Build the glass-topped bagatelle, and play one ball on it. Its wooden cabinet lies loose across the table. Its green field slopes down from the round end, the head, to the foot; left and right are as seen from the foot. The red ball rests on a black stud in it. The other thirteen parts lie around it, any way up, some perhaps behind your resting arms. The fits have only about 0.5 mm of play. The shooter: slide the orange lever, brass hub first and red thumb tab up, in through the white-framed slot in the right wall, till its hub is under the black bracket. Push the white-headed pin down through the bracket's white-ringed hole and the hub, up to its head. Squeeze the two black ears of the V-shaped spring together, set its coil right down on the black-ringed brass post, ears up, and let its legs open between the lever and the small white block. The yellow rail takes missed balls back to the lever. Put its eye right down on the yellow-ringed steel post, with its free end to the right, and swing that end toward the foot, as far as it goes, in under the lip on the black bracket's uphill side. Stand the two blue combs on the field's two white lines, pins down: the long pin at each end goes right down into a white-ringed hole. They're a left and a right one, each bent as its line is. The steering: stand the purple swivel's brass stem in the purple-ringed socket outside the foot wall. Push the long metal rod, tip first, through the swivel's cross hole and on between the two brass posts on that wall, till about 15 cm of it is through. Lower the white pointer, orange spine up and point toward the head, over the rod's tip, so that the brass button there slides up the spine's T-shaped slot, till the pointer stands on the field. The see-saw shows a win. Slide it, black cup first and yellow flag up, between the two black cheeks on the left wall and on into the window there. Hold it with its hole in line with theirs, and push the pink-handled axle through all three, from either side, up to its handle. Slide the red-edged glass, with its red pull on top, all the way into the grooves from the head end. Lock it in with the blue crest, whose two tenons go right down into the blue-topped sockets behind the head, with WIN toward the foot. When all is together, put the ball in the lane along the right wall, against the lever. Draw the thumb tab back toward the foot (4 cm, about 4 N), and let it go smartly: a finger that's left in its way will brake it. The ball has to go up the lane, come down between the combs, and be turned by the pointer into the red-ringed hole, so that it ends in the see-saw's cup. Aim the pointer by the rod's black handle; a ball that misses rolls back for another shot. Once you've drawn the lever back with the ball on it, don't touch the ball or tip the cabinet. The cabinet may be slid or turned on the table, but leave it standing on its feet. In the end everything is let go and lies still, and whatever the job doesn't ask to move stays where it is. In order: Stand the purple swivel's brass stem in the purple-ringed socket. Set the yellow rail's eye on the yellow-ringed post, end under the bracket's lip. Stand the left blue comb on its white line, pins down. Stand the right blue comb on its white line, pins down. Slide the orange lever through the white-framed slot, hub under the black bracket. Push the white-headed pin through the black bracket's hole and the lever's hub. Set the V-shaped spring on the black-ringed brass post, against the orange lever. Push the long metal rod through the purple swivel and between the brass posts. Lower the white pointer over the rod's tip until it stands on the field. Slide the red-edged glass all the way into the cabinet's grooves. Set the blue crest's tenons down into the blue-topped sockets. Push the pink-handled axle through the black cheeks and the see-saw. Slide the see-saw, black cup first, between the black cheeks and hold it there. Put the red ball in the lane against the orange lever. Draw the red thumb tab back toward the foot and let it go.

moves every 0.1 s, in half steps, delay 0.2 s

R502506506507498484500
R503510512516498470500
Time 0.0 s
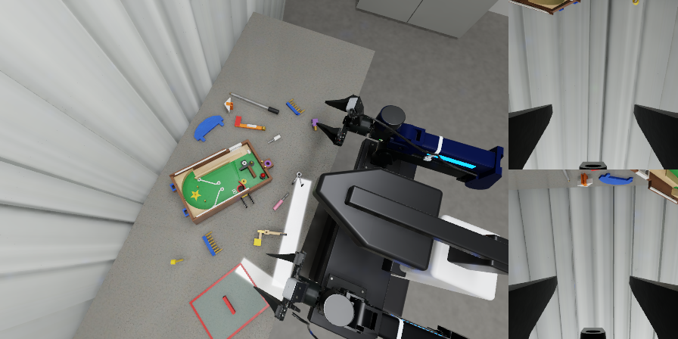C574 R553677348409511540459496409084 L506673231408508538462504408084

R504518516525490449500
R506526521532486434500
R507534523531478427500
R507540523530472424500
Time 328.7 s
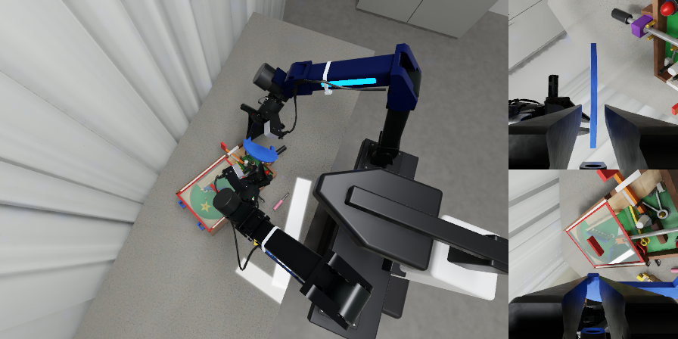C574 R497686329445559441577563492014 L504688308525537590437577486023

R504496490494498500490
R504494490494498500490
R504494490494498500490
R503496490493498499490
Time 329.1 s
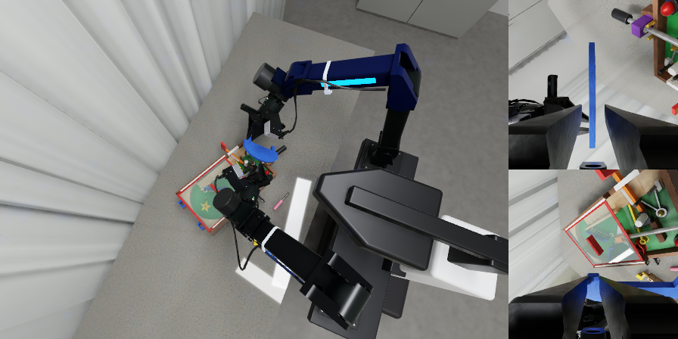C574 R497686329445559441577563492014 L504688308525537590437577486023

R503496490493498499490
R504496490493498499490
R504496490493498499490
R503496490493498499490
R503496490493498499490
R504496490493498499490
R504496490493498499490
R504496490493498499490
R503496490493498499490
R503496490493498499490
R503496492493498499490
R503498492
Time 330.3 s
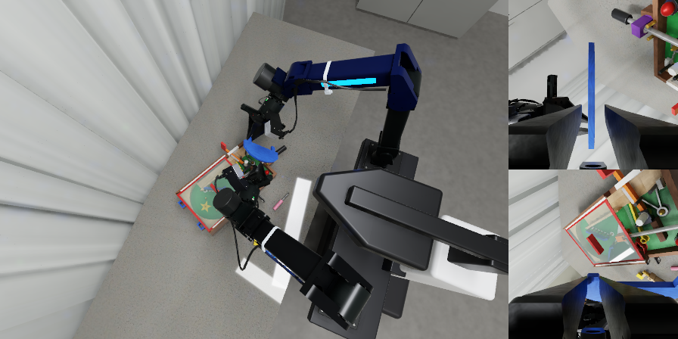C574 R497685328445559440577563492014 L504688308525537590437577486023

R501498493
R502498495
R502498495
R502496495
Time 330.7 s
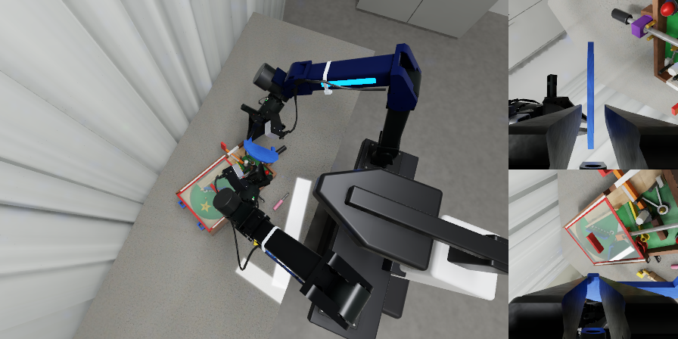C574 R497685328446558440577563491014 L504688308525537590437577486023

R502496495
R502498495
R502496495
R502496495 L504502511
R502496495 L508506520
R502496495 L506508526
R502496495 L501506523
R500498496 L498504518
L498502516
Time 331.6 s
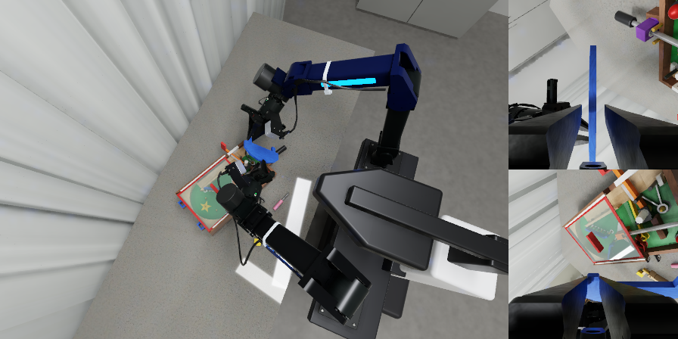C574 R498685328446558439577563491013 L506690311527536589438577487023

L498504516
L498504516
L498504512
L496502510501498502500
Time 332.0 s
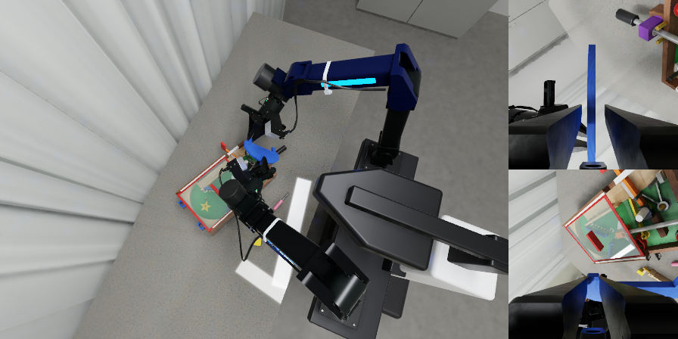C574 R498685327446557439577562490013 L507691314527536589438577487023

L496502510
L496502506
L495500504
L494498502
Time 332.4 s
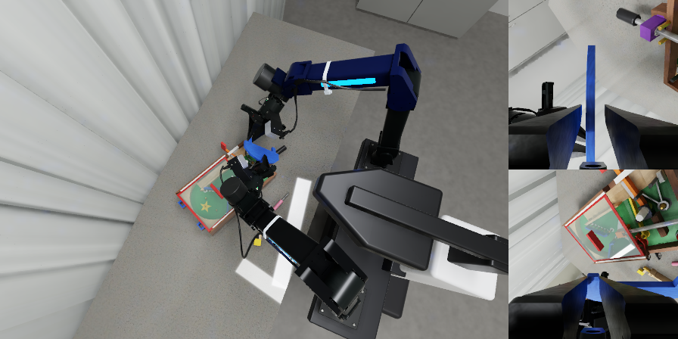C574 R498685327446557438577562490013 L508691315527536589438577487023

L494498502
L494500502
L494500502
L494500502
L494500502
L494498502
L496498501
hold
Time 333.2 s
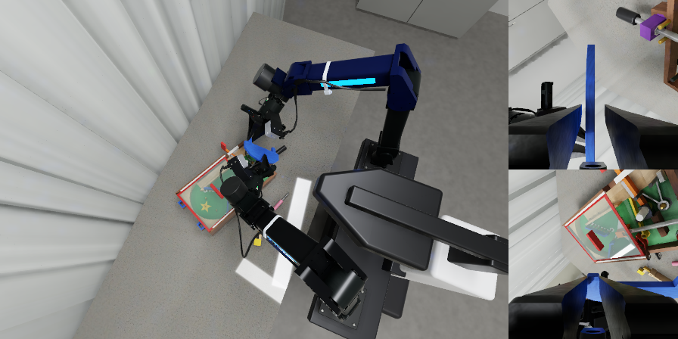C574 R498685327446557438577562490013 L507691316526536589438577487023

hold
L499498496
L501496493497500499500
L501496493
L500496496
L499496498
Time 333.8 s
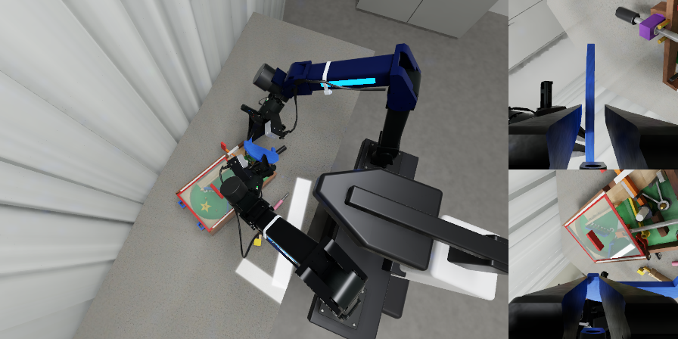C574 R498685327446557438577562490013 L507691315526537589438577486023

L499496498
L499496498
hold
L499496498
L499496498
L499496498
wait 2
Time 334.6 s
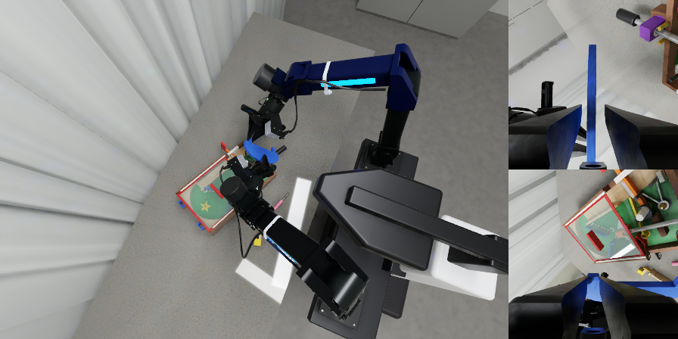C574 R498685327446557438577562490014 L507691315526537589438577486023

hold
L499500498500500500477
L499500498500500500477
L500500500500500500492
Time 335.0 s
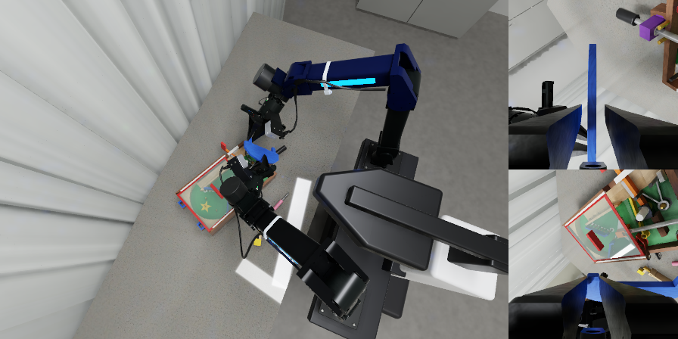C574 R498685327446557438577562490014 L507691315526537589438577486016

L500502500498500501494
L500502500498500501494
L498502501500498500494
hold
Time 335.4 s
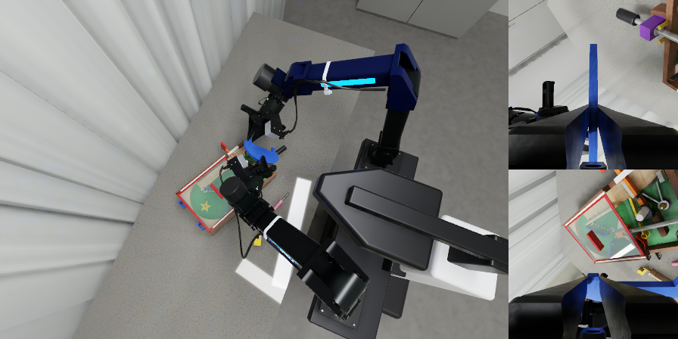C574 R498685327446557438578562490014 L507691315526538589438577486008

hold
R500500500500500500514
R501500502500500500512
R501500502502500499509
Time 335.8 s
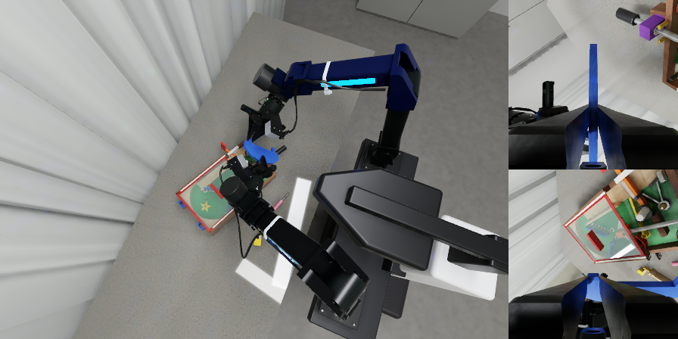C574 R497685327446557438577563490015 L507691315526538589438577486008

hold
hold
R501504502
R501504502
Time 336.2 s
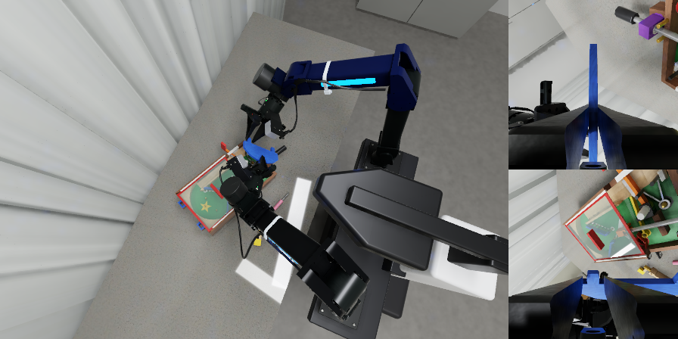C574 R497684327446557438577562490025 L507691315525538589438577485008

R501504502
hold
R501504502
R501504502
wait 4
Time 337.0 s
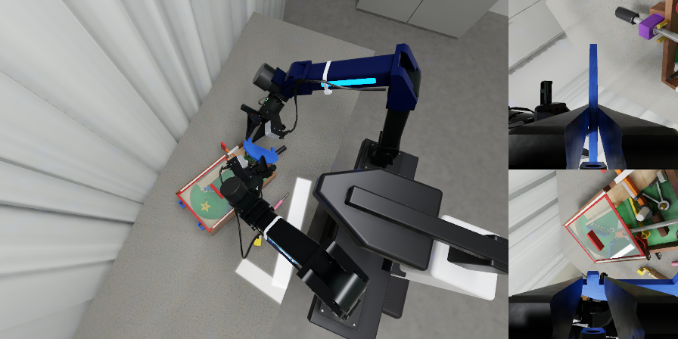C574 R498685327446558438578562491025 L507691315525537589438577485008

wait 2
R506492509
R513486516
R524476529
R531468535498502501500
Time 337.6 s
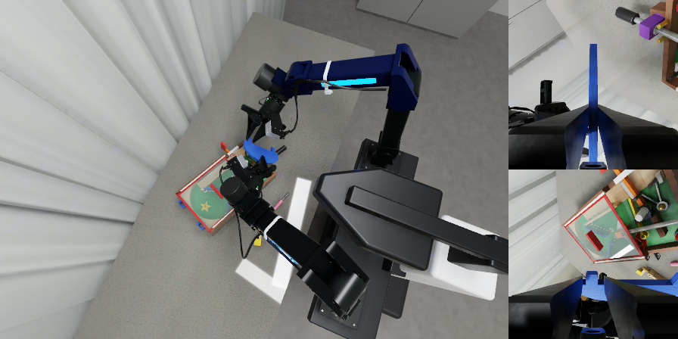C574 R498685328446558439578562491025 L507691315525537589438577485008

R541474538498518494500
R547484537499532487500
R555506545499552481500 L491500493491492488494
R556520555497566477500 L480500488485482478494
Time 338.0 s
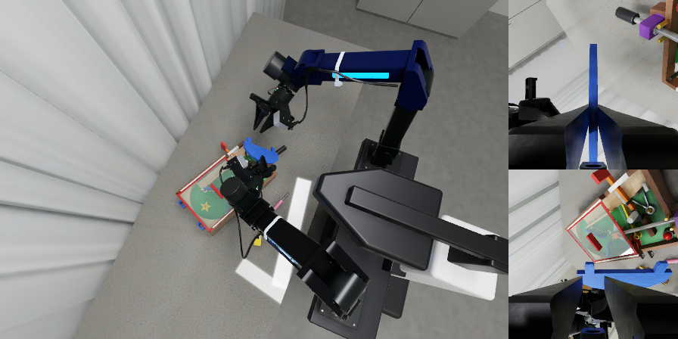C574 R505680334443560443578561486025 L507691315525537589438577485008

R557524563496576480500 L463498482474468461494
R556522566497580486500 L449496479468456452494
R557522568493582494505 L445498475463450446494
R556520570493584499505 L444504473463446444494
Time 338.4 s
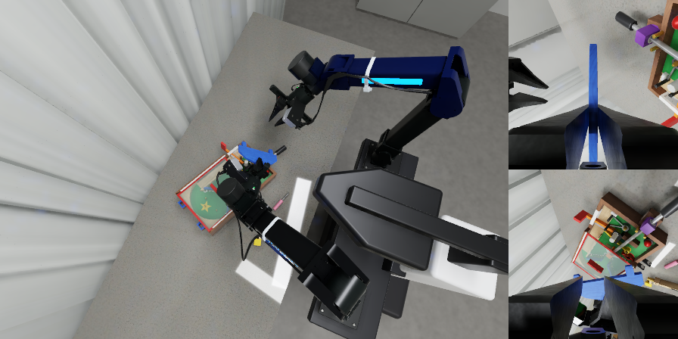C574 R517684343434568469573551456025 L503691313521543588455584470008

R558518570491584506500 L445504470464442443494
R560516571491582510500 L444506468467440444494
R558512565493574514500 L444506466468438446494
R552508559493568516500 L443508465470436447494
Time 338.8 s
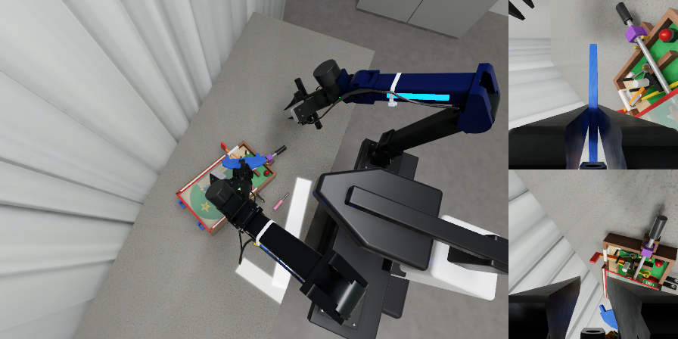C574 R530689354428569503543548423029 L493691308510556582500582443008

R532500543495546515500 L444514462471434449494
R516494528498528512500 L445516459472432451494
R504490516500514506500 L444516458473430453494
R499490509501508504500 L444516456473426455494
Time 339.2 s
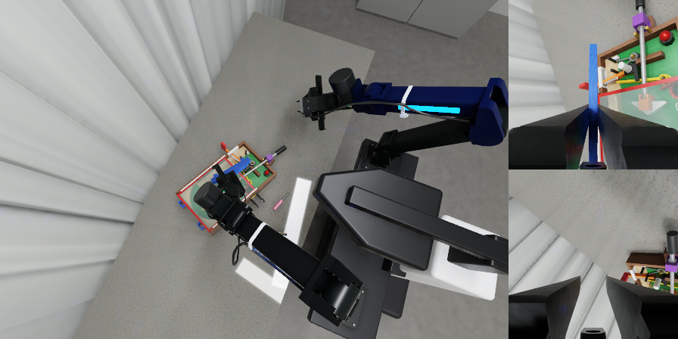C574 R539692362429565526510547412029 L483692301499568573548565440008

R499490507 L443516454477424458494
R498490505 L442516452477422459494
R498492505 L441516450479420463494
R498492505 L444518447480420465494
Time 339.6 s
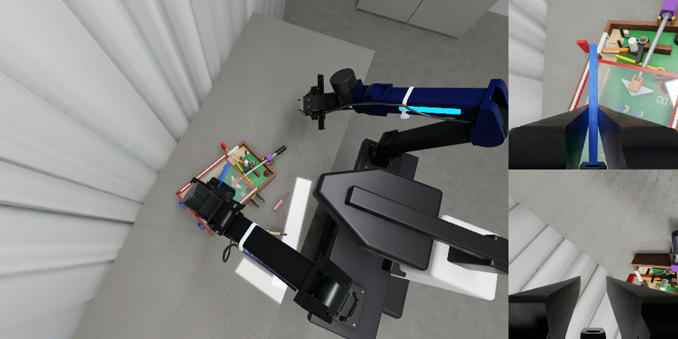C574 R539692363429565529507547412029 L473693295489579560584539464008

R498492505 L444518445483418468494
R498492505 L445518442484416472494
R498492505 L445518442486414475494
R498492505 L446518440486414480494
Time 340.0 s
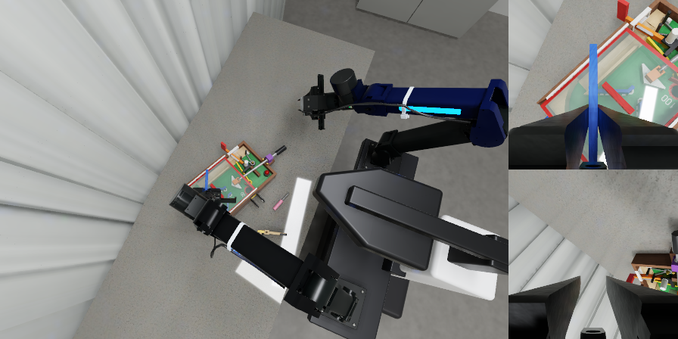C574 R539692363429565529507547412029 L462695288480587545598519507008

R498492505 L449522443487420484494
R497494503 L453526446490424487494
R499496503 L468536459492446490494
R499496503 L484542470493468494494
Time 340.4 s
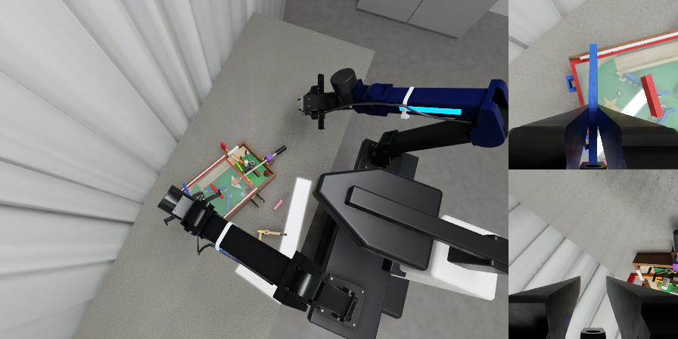C574 R539692363429564530506547412029 L451697280471592528584510553008

R499496503 L495532483494486496494
R499496503 L497520488495492498494
R499496503 L500510489495496498494
R498496501 L502508488495496498494
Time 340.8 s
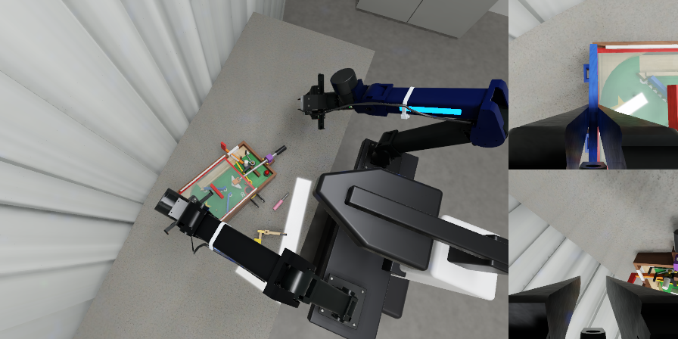C574 R539691363429564530506547412029 L448703276470593521573509567008

L502506488
L503506490
L503506490
L502506488
L502506488
L503506490
L503506490
L503506490
L503504490
L503504492
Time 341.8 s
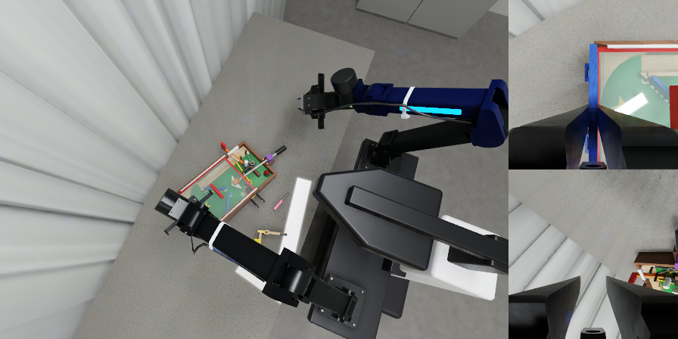C574 R539691363429564530505547412029 L448704276470593520573509568008

L503502497
hold
hold
hold
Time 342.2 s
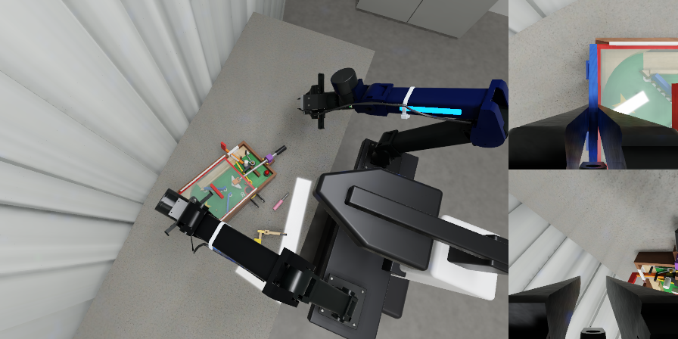C574 R539691363429564530505547412029 L448704275470594519572509569008

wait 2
L501502497501500502494
L501500497
L498502501
L496504501
L496502501
L498504501
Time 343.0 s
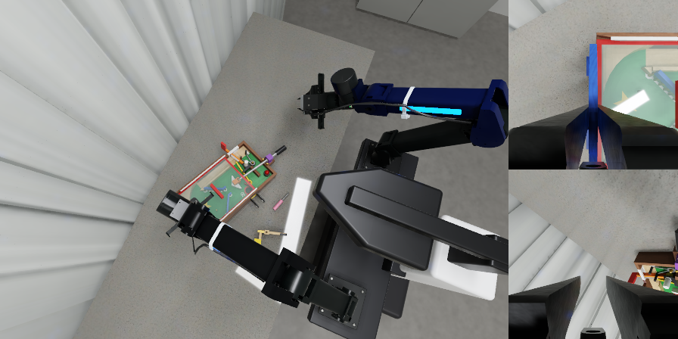C574 R539691363429564530505547412029 L448706274470594518572510569008

L499510503
L499508503
L498510501
L498514501
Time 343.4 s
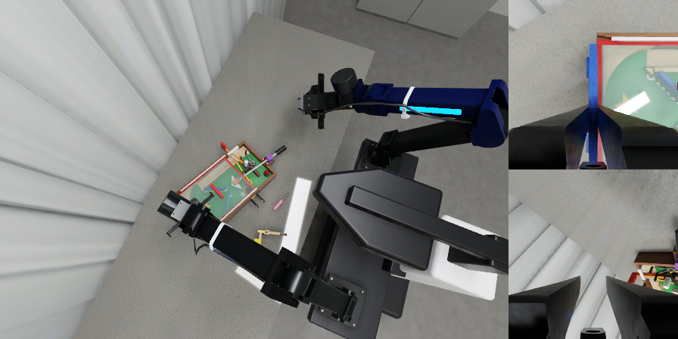C574 R539691363429564530505547412029 L448707274469593519572510569008

L501512502
L501514502
L500516500
L501512502
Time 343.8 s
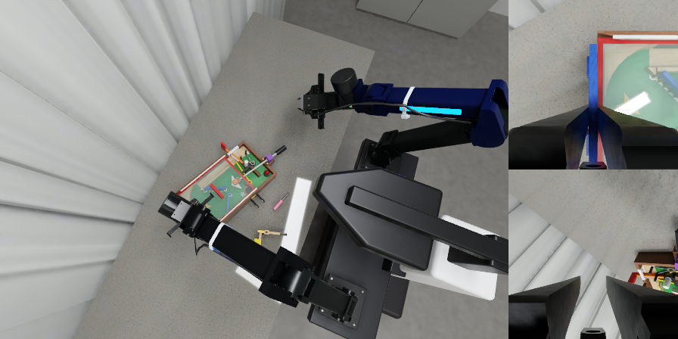C574 R539691363429564530505547412029 L448708274469593519572510569008

L501512502
L500514500
L500514500
L500516500
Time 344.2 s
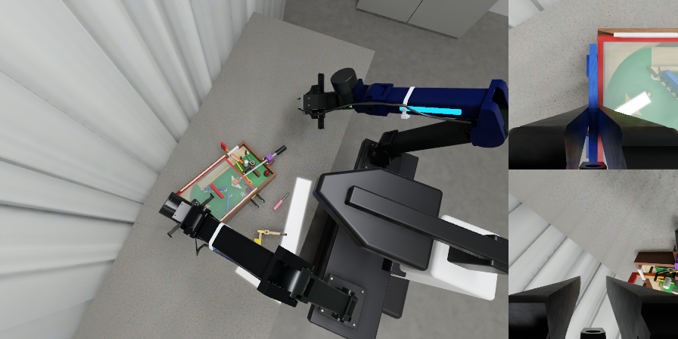C574 R539691363429564530505547412029 L448710274469593519572510569008

L500500500
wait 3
L502504499500500500514
L500502500500500500509
L500502500500500500505
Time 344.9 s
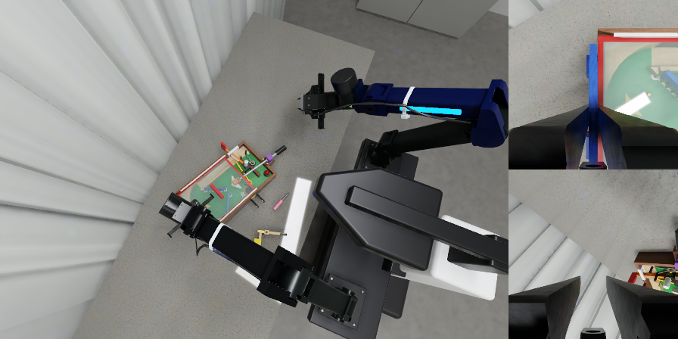C574 R539691363429564530505547412029 L448710274469593519572510569009

hold
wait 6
R497516477492496497500 L504488499
R495532455486494493500 L507474497
R494558421476488484500 L515456490500504500500
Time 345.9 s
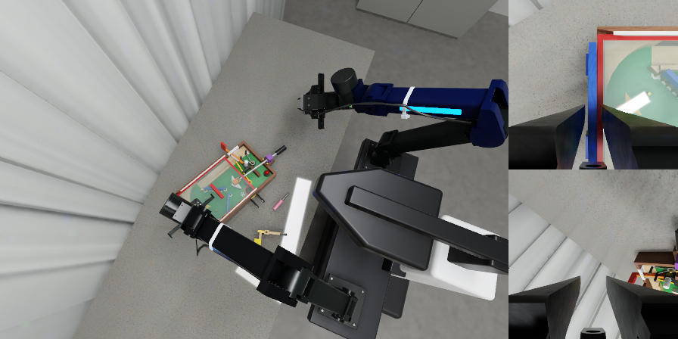C574 R539691363429564530505547412029 L448711274469593519572510569017

R493576397471484477500 L522444485499506503500
R492578383471480475500 L526452474495526509500
R493574380473478474500 L528464463490546513500
R493570380477472475500 L528470452487564520500
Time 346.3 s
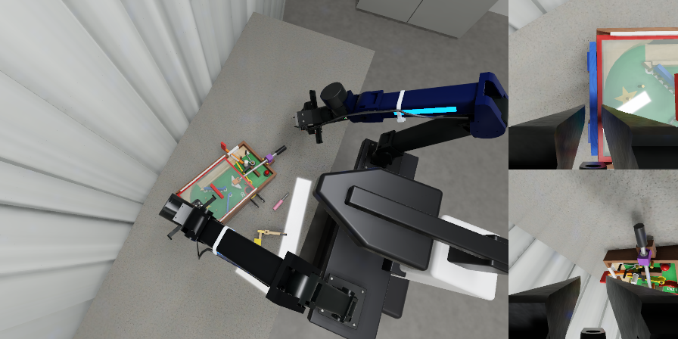C574 R536700347433573513519534408029 L451703272469593519574511566017

R492566378481468475500 L526470447485574527500
R486560374484464481500 L529470443482576535505
R483556376484462483500 L531470442481576540505
R485556375486460486500 L536468438477574546506
